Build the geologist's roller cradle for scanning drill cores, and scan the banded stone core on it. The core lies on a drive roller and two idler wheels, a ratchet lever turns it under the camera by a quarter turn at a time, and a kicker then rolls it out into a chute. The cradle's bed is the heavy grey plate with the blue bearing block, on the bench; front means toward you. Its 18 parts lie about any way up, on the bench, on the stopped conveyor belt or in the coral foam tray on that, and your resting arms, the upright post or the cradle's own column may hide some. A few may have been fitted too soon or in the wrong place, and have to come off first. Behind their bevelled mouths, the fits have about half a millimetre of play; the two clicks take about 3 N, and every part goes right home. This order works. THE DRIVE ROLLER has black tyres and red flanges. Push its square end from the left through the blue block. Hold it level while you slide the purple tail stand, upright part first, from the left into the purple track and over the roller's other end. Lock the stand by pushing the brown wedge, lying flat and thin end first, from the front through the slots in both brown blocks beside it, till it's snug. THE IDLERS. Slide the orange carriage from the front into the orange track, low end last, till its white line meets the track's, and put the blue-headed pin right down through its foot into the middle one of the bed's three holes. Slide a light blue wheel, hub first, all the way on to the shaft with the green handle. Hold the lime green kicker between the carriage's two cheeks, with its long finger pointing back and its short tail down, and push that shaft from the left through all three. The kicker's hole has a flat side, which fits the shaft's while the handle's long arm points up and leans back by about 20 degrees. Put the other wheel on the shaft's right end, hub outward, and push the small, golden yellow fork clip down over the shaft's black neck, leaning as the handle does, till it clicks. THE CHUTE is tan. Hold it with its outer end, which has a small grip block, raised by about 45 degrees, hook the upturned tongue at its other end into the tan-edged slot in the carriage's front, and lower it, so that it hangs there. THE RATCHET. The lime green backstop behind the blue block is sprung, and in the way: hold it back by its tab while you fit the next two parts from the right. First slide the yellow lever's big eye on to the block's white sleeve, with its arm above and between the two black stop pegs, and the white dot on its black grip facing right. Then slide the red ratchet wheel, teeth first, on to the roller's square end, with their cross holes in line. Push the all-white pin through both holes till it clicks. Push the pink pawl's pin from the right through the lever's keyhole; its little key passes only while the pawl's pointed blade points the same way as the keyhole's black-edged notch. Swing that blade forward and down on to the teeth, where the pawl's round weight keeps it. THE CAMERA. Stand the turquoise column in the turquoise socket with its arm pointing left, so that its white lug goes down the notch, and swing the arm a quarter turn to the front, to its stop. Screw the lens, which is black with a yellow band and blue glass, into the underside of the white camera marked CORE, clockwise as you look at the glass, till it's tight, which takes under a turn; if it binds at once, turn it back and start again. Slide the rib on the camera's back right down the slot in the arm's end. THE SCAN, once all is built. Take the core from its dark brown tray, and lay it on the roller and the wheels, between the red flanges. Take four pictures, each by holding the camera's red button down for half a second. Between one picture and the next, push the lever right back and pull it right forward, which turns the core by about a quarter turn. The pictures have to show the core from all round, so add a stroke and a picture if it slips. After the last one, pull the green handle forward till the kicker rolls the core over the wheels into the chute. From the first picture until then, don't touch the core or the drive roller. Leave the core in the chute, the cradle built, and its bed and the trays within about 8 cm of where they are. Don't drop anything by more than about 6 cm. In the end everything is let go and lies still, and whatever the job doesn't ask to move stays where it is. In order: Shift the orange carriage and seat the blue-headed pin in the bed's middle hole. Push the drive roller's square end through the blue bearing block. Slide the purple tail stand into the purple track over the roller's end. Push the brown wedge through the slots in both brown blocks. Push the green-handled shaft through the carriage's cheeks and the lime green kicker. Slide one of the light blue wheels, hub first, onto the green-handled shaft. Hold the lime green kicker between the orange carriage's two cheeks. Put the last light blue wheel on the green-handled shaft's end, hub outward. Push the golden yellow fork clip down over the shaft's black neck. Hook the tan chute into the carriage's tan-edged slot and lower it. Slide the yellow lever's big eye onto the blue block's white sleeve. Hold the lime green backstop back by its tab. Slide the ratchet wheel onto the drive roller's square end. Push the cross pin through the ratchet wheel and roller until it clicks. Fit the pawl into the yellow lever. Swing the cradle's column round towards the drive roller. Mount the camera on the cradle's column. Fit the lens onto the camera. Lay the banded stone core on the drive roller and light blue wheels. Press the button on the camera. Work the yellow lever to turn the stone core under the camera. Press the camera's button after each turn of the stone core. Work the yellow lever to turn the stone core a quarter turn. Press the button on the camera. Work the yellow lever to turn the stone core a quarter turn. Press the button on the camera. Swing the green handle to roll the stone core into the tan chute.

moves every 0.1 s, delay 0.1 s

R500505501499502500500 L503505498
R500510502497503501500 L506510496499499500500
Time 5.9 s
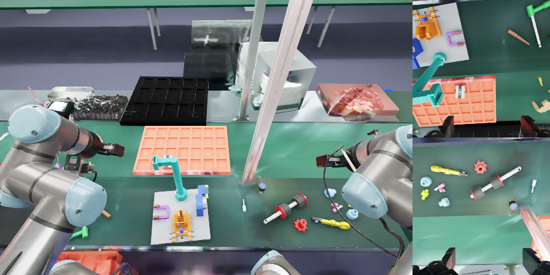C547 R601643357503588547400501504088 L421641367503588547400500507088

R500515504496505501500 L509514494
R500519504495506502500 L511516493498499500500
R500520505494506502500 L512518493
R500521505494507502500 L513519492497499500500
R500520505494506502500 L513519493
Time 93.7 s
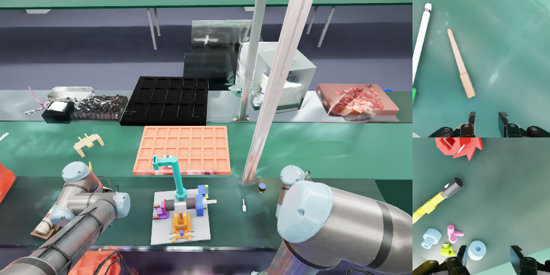C547 R624724377560577521444522580061 L399729355508600500578494562034

R522503506507509500500 L494500499499491502500
R522503506507509500500 L494499500499491502500
R522503506507509499500 L494499500499490502500
R522504506507509499500 L493499500499490502500
R522504506507508499500 L493499500499490502500
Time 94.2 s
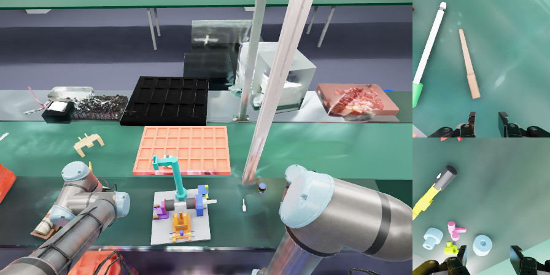C547 R631725379562575521452515587061 L397729355505600500571496571034

R521504506507508499500 L493500499499491501500
R520503505506507499500 L494500499499492501500
R517503504506506500500 L495500499500493501500
R515503504505506500500 L495500499500494501500
R514503504505505500500 L496500500500494501500
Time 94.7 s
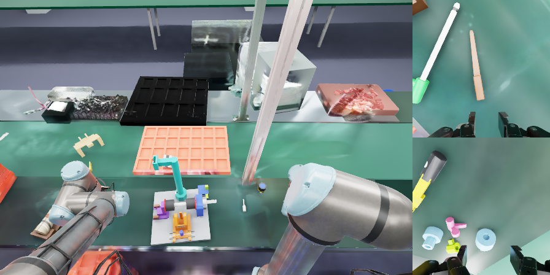C547 R637726381564574522458510590061 L395729354504600499565498576034

R513502504504505500500 L496500500500494501500
R512502503504505500500 L496500500500495501500
R511502503504504500500 L496500499500495501500
R510502502503504500500 L496500499500496501500
R509502502503503500500 L497500499499496501500
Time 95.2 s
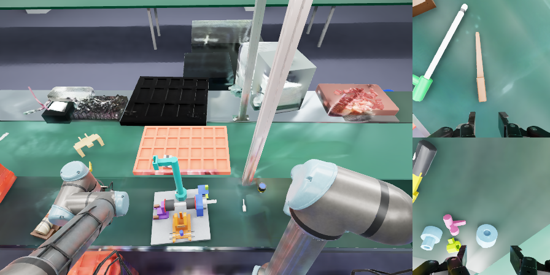C547 R640726382565573522463506593061 L394729354503600500561498579034

R508502502503503500500 L497500499499496501500
R508502502502503500500 L497500499499497501500
R507502502502503500500 L498500500500497501500
R506502502502502500500 L498500500
R506502501
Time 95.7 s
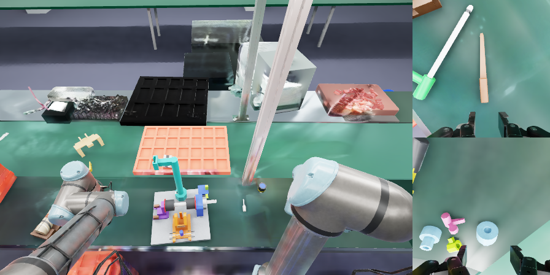C547 R642726383566572522465503594061 L394729354502600499558499581034

R505502501502502500500 L498500500500498500500
R505502501
R505501501
R505501501501502500500 L499500500500498500500
R505501501
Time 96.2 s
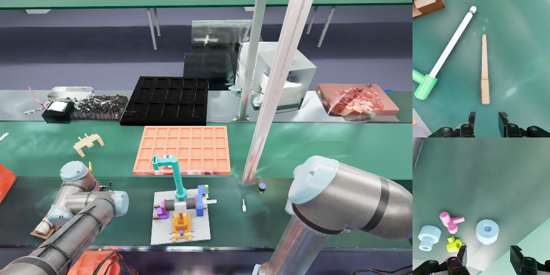C547 R644726383566572522467502594061 L393729354502600499557499582034

R504502501501502500500
R504502501 L499500500500498500500
R504502501502502500500
R505502501
R504501501
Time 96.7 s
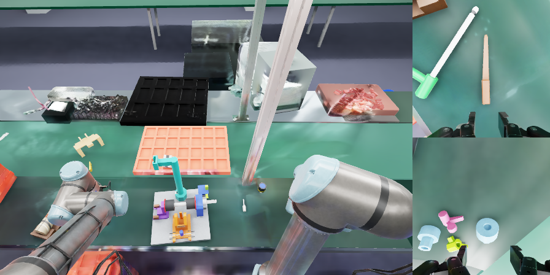C547 R645727384567571522469500595061 L393729354502600499555499583034

R503501501
R502501500
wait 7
L497505502500499501500
L495509504
L494511505
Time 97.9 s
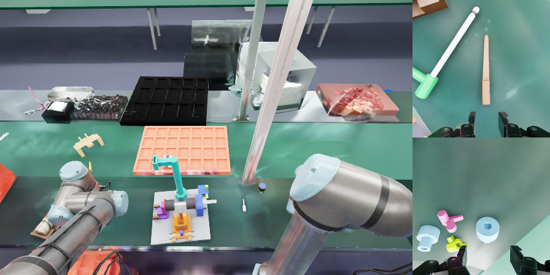C547 R645727384567571522469500595061 L392730355502600500555499584034

L493514505
L493515505
L493515505500499501500
L494512504
L494511504
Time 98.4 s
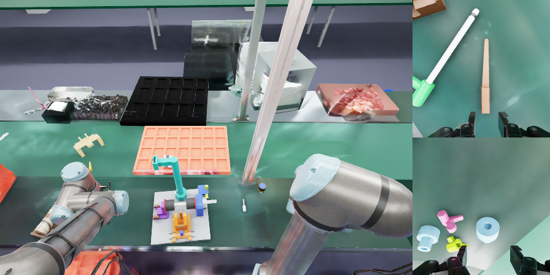C547 R645727384567571522469500595061 L390734356501600500554500584034

L495511503
L495511503
L495511503
L496510502
L497510502
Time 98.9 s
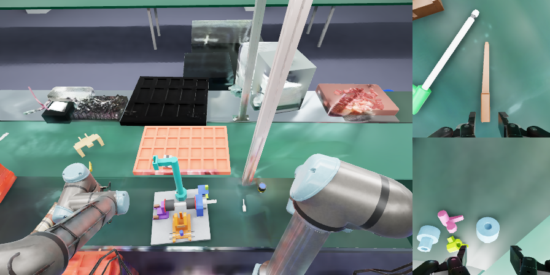C547 R645727384567571522469500595061 L389737357501600500554500584034

L498509501
L498509501
L498508500500499500500
L498507500
L499507499
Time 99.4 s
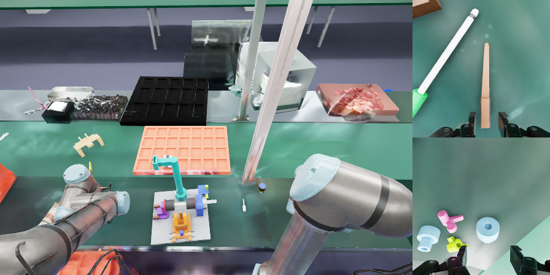C547 R645727384567571522469500595061 L389739358501600500554500584034

L499506499
L500506499
L500505499
L500505499
L500504499
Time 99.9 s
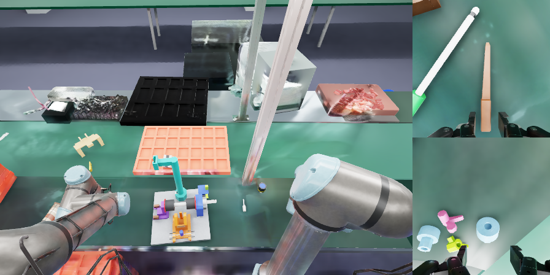C547 R645727384567571522469500595061 L388740358501600500553500585034

L500504499
L500504499
L500505499
L500505499
L500505499
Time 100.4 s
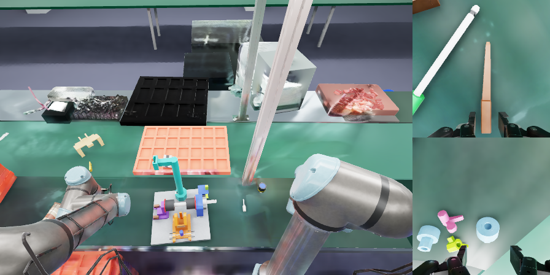C547 R645727384567571522469500595061 L388742358501600500553500585034

L500505499
L500504499
L500503500
L500502500
L500502500499500500467
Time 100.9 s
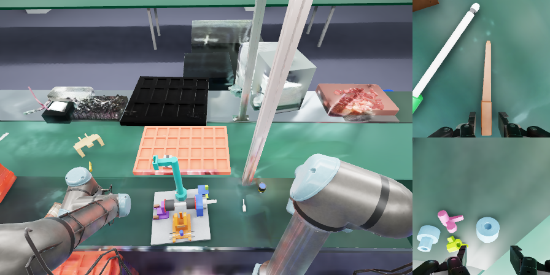C547 R645727384567571522469500595061 L388743358501600500553500585034

L500501499499500500467
L500501499500500500467
hold
L500500500500500500481
L500500500500500500486
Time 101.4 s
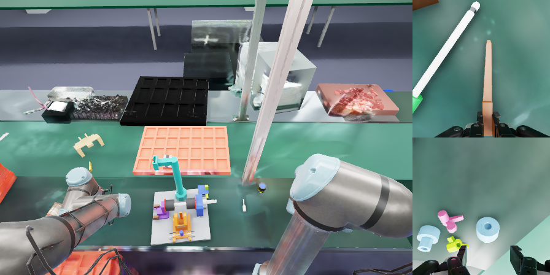C547 R645727384567571522469500595061 L388743358501600499553500585014

L500500500500500500486
L500500500500500500486
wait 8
L501494499
L502488498
L503482498500501500490
L504479499
L508482496501504500490
L512486493501506500490
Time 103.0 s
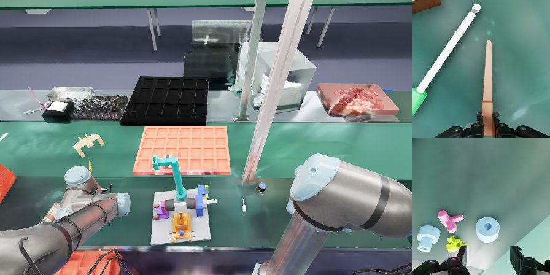C547 R645727384567571522469500595061 L390739357501600499554500584014

L515489490501508500490
L518493488500509501490
L519494487500509501490
L520495487501509501490
L518496488501508500490
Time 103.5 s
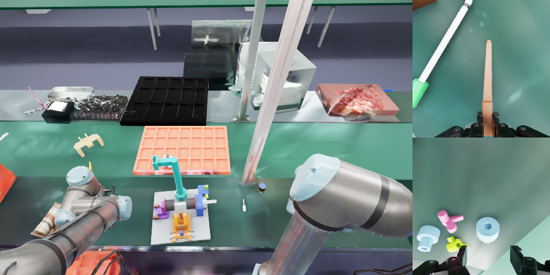C547 R645727384567571522469500595061 L394736354500600500560500580014

L518496488501508500490
L518497487501508500490
L519497487500509500490
L520497486500509500490
L520497486500510500490
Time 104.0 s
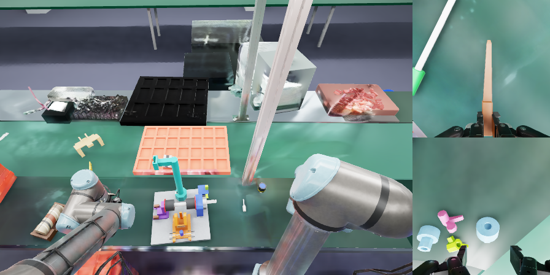C547 R645727384567571522469500595061 L400735350500600500567500574014

L520497486501510500490
L519498487501509500490
L519498487501509500490
L519498487501509500490
L519498487501509500490
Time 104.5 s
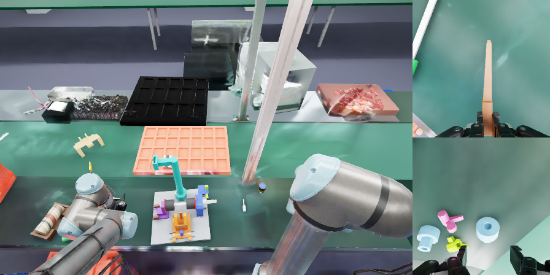C547 R645727384567571522469500595061 L406735347500600501574499567014

L520498486501509500490
L520497486501509500490
L520497486500509500490
L519498487500509500490
L519498487500509501490
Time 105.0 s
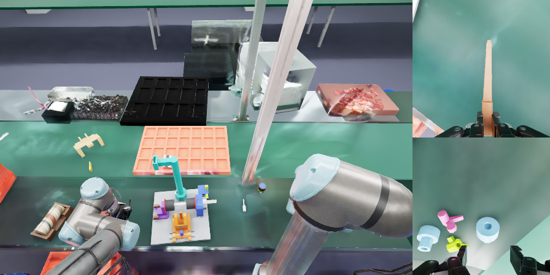C547 R645727384567571522469500595061 L413734342500600501580499559014

L519498487501509501490
L519498487501509501490
L520498486501509500490
L520498486501509500490
L520497486500509500490
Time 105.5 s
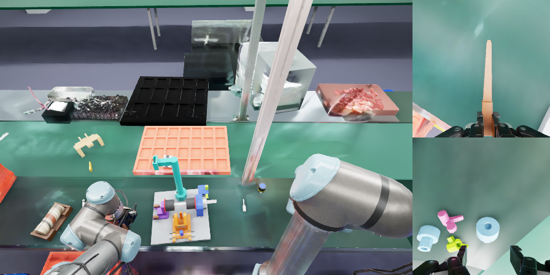C547 R645727384567571522469500595061 L419733339500600502586499552014

L519498487500509500490
L519498487500509500490
L519498487501509500490
L519498486501509500490
L520497486501509501490
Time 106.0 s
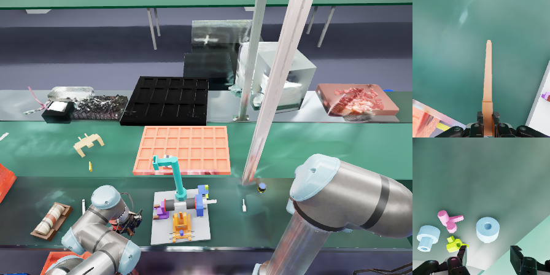C547 R645727384567571522469500595061 L424733335500600502590499544014

L520497486501509501490
L520497486501509501490
L519498487501508500490
L519498487500508500490
L519498487500509500490
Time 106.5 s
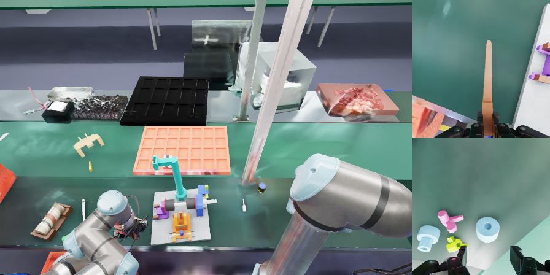C547 R645727384567571522469500595061 L430732331500600503593499536014

L519498487500509500490
L520498486501509500490
L520498486501509500490
L520498486501509501490
L518498487501509501490
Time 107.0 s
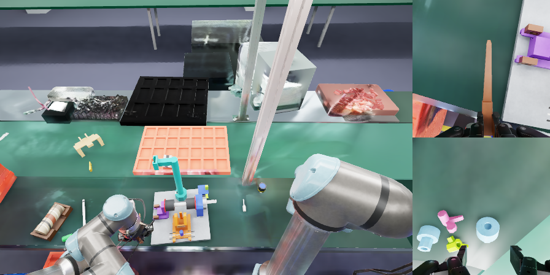C547 R645727384567571522469500595061 L437731327500600504597499526014

L518499487500509501490
L518500488500509500490
L517501489500508500490
L517502489501507500490
L515502490501507500490
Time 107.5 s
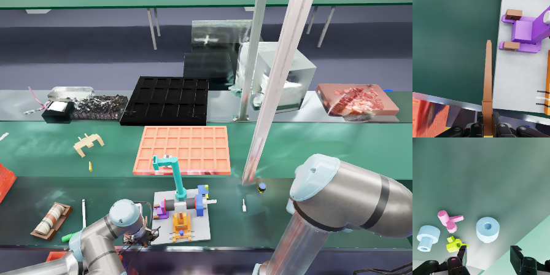C547 R645727384567571522469500595061 L442731324500600504598500518014

L514502491501506500490
L513502492500506500490
L512502493500505500490
L510502494500505500490
L507504496500503500490
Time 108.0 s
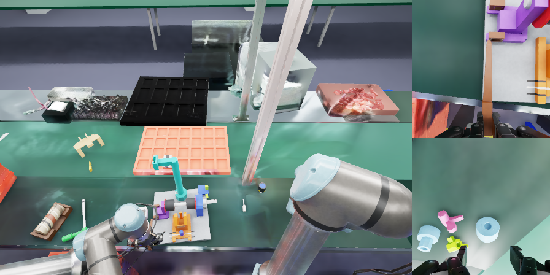C547 R645727384567571522469500595061 L446732322500600504599500512014

L505505498
L503506499
L502507500
L501507501
L501506501
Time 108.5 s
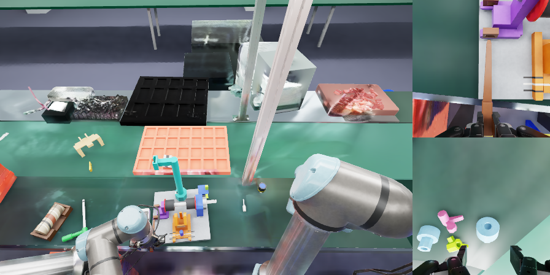C547 R645727384567571522469500595061 L447733321500600504599500511014

L500506501
L500505501
L500505501
L500505501
L500504501
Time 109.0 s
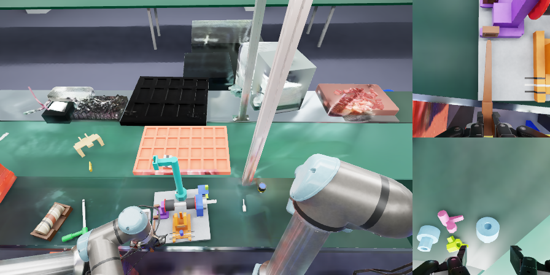C547 R645727384567571522469500595061 L447735321500600504599500511014

L500504501
L500504501
L500504501
L500504501
L500504501
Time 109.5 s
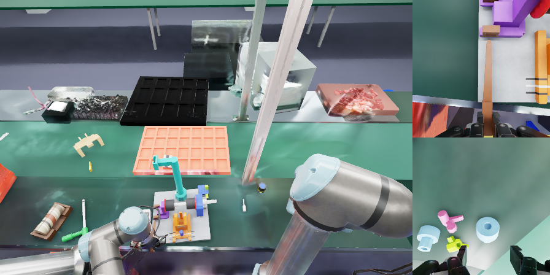C547 R645727384567571522469500595061 L447736322500600504599500511014

L500505501
L501504501
L501503500
L501502500
hold
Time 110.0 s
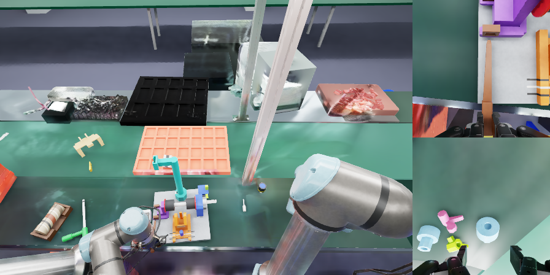C547 R645727384567571522469500595061 L447737322500600504599500511014

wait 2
L500500502501501500490
L501501504
L501501505
L501501506
L500500506
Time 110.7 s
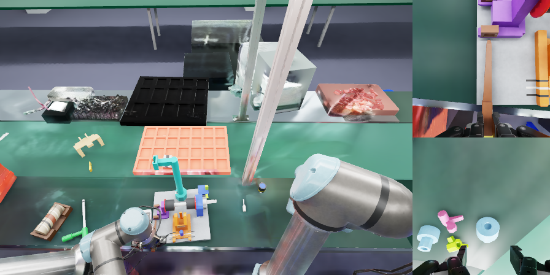C547 R645727384567571522469500595061 L448738323500600505600500510014

L500500506
L500499507
L500499507
L500499507
L500499508
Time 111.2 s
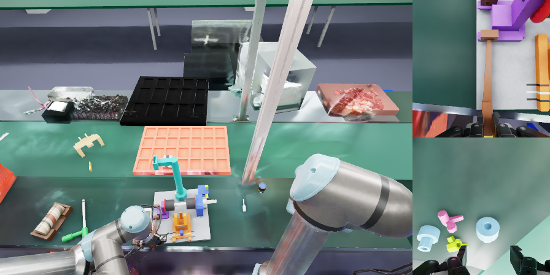C547 R645727384567571522469500595061 L447738324500600505600500510014

L500499507
L500499507
L500499506
L500499506
L500499506
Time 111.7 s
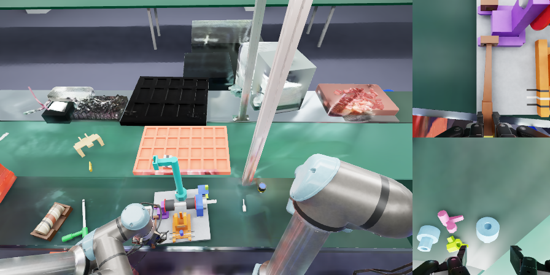C547 R645727384567571522469500595061 L447738326500600505600500510014

L500499506
L500499505
L500499505
L500499505
L500499505
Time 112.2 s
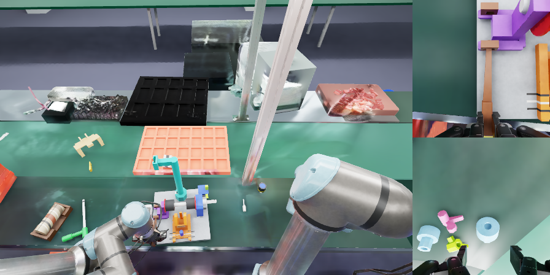C547 R645727384567571522469500595061 L447738328500600505600500510014

L501499504
L501499504
L501499504
L500499504
L500499505
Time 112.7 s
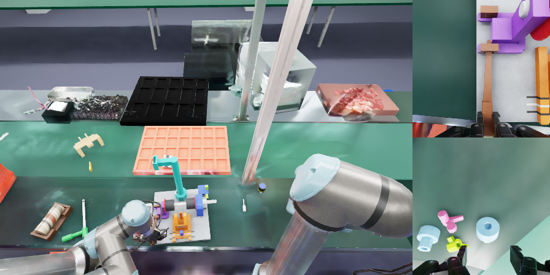C547 R645727384567571522469500595061 L447738329500600505600500510014

L500499505
L500499504
L500499503
L500499502
hold
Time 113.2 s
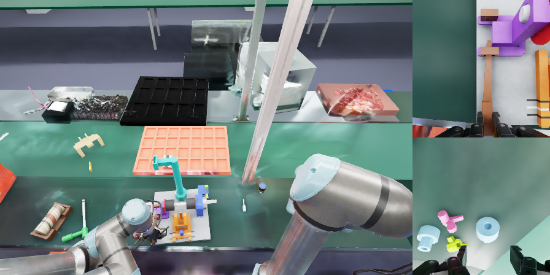C547 R645727384567571522469500595061 L447738330500600505600500510014

hold
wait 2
L500500503
L500500505500500499490
L500500508
L499501510
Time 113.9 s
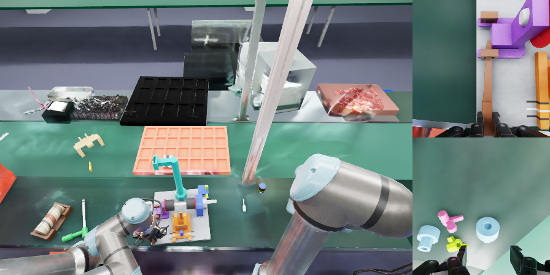C547 R645727384567571522469500595061 L447738331500600505600499510014

L499501510
L499501508
L499501508
L500500507
L500500507
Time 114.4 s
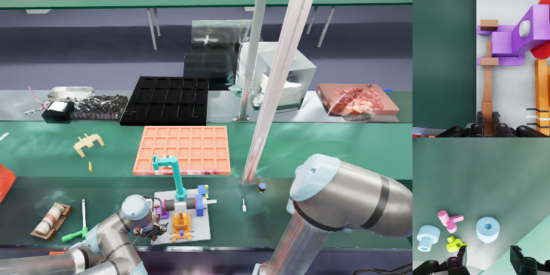C547 R645727384567571522469500595061 L446738334501600505600499510014

L500500507
L500500506
L499501506
L499501505
L499501505
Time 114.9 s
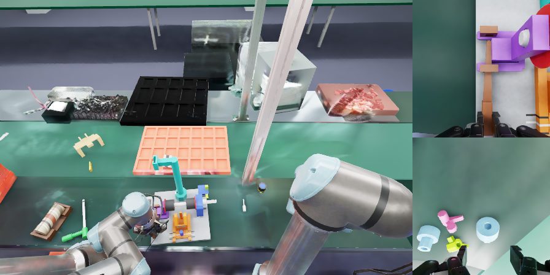C547 R645727384567571522469500595061 L446738336501600505600499510014

L500501504
L500500503
L500500503
L500500503
L500500502
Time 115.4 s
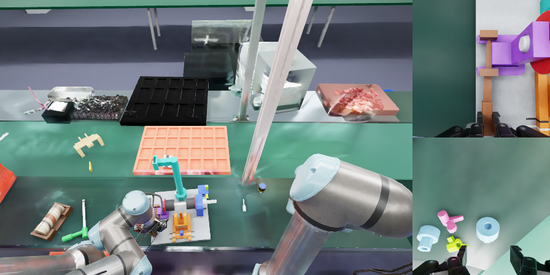C547 R645727384567571522469500595061 L446738337501600505600499510014

L500501503
L500501503
L500501503
L500500502
L500500503
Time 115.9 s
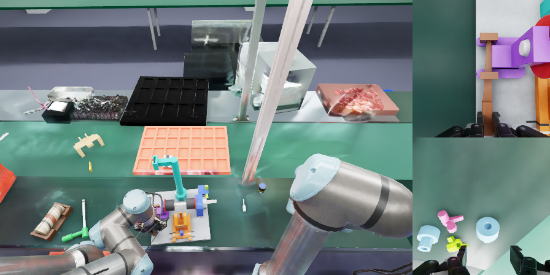C547 R645727384567571522469500595061 L446738338501600505600499510014

L500500503
L500500503
L500500502
hold
hold
